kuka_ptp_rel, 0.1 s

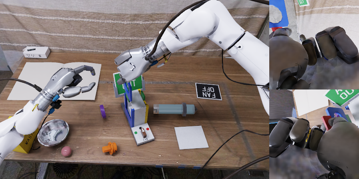R joints 20 -40 -60 -97 -98 68 -32, 543 14 308, 47 14 -87, 29 -96 0, 5, tips -10 -160 229, -6 -168 228, 4 -138 136, 28 -137 128, 36 -151 114. L joints 46 40 15 -78 25 -51 16, 552 142 292, 32 -87 -39, 79 1 62, 25, tips -54 150 220, -51 182 221, -24 140 124, -1 144 121, 16 150 113. Camera 27 -1 824, 66 -2 -75, -1 -100 1

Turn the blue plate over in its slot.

R: PTP_REL {A1 -0.57, A2 -0.20, A3 -0.08, A4 -0.14, A5 0.01, A6 -0.49, A7 0.42}
R: GRIP(0.0)
L: GRIP(27.8)
